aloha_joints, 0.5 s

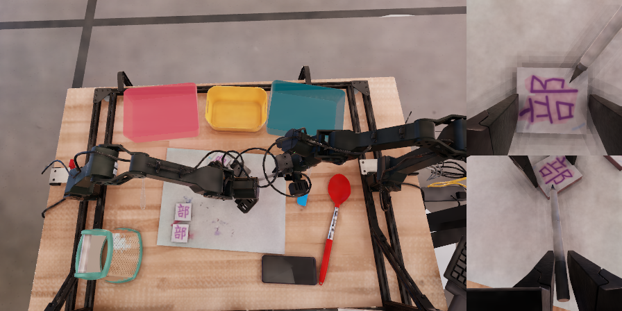R joints -11 83 36 -11 -13 -18, 28 -136 69, -11 56 -82, 98 18 0, 8. L joints -4 129 90 -37 -16 -47, 6 -12 21, 26 -27 -93, -72 -70 0, 52. Camera -220 -9 972, 33 1 -94, -3 -100 -2
[-0.076, 2.249, 1.563, -0.643, -0.282, -0.821, 0.66, -0.193, 1.446, 0.624, -0.185, -0.220, -0.317, 0.10]

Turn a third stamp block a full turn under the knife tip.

[0.055, 2.165, 1.416, -0.466, 0.063, 0.181, 0.51, -0.182, 1.443, 0.621, -0.196, -0.204, -0.307, 0.00]
